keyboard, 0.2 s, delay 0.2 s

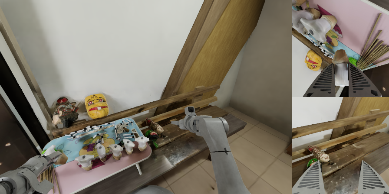R 248 575 628, 0 65 76, 100 1 -1, 119. L -429 526 333, -16 61 78, -60 57 -57, 42. Base. Camera 640, 0 50 87, 100 0 0

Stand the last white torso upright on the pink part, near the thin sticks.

L> d10 f5 s15 i2 e7 j10 x4
